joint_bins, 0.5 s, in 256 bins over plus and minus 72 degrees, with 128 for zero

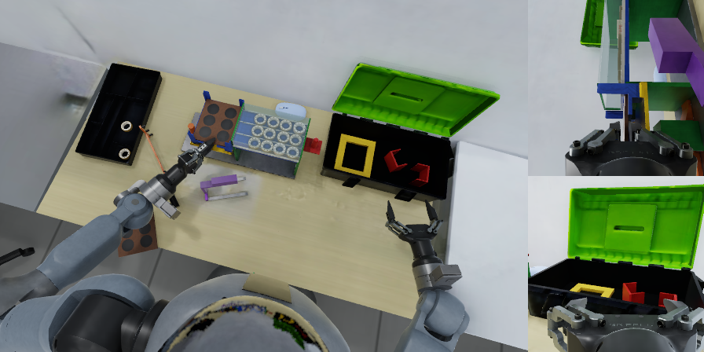R joints -93 76 59 117 18 -12 -35, 419 -331 117, 93 27 -26, 28 -96 0, 103. L joints 91 -34 -22 -104 50 -9 -31, 448 249 129, 87 -49 2, 2 -1 -100, 13. Camera 124 8 948, 30 8 -95, 25 -97 0

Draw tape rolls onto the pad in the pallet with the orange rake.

128 128 128 128 128 128 128 255 147 129 120 126 118 123 117 30
